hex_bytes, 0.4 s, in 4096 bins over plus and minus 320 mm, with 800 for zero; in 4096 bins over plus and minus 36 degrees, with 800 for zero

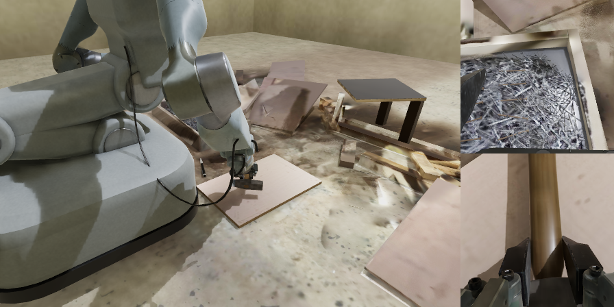R 62 621 896, 15 79 59, 99 -12 -9, 25. L -67 459 1350, 68 61 41, 50 3 -87, 101. Camera 685, 0 50 87, 100 0 0

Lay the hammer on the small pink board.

7A487082D7017F88C8FFF800800800800800800000
